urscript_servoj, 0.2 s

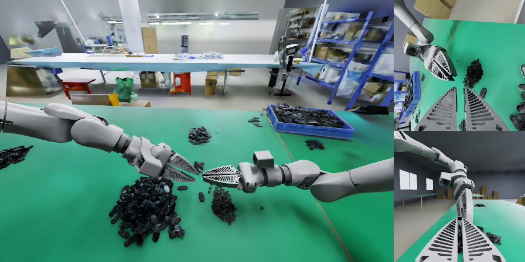R joints 6 -55 -136 -85 83 57 56, 247 -8 176, -4 100 0, 100 4 0, 7. L joints -52 71 150 -117 3 -31 -14, 262 39 166, 10 -78 -62, -44 52 -73, 17. Base. Camera -117 23 593, 84 1 -54, 1 -100 0
servoj([0.1096, -0.9675, -2.3710, -1.4852, 1.4492, 1.0015, 0.9694]) # right
rq_move(240) # right
servoj([-0.9063, 1.2381, 2.6198, -2.0462, 0.0530, -0.5409, -0.2408]) # left
rq_move(218) # left
set_base([0.000, 0.000, 0.0000])

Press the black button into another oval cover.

servoj([0.1096, -0.9664, -2.3711, -1.4838, 1.4492, 1.0049, 0.9679]) # right
rq_move(244) # right
servoj([-0.8521, 1.2246, 2.5674, -1.9347, 0.1797, -0.7176, -0.1043]) # left
rq_move(219) # left
set_base([0.000, 0.000, -0.0002])
